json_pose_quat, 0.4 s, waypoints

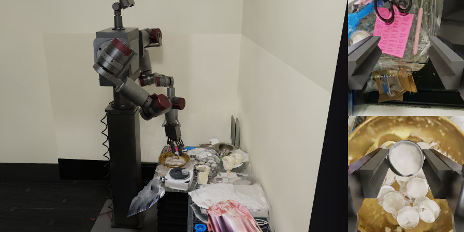R 260 3 71, 14 21 -97, 84 -54 1, 36. L 205 201 97, 3 -20 -98, -99 -11 0, 51. Camera 416 -1780 955, -9 93 -34, 100 10 0
{"right": {"position": [0.260, 0.003, 0.071], "rotation": [0.057, -0.872, -0.474, -0.113], "gripper": 0.036}, "left": {"position": [0.205, 0.201, 0.097], "rotation": [0.068, 0.740, -0.664, 0.079], "gripper": 0.051}}

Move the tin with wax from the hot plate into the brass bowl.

{"right": {"position": [0.261, 0.003, 0.053], "rotation": [0.058, -0.872, -0.474, -0.112], "gripper": 0.032}, "left": {"rotation": [0.067, 0.740, -0.665, 0.079], "gripper": 0.052}}
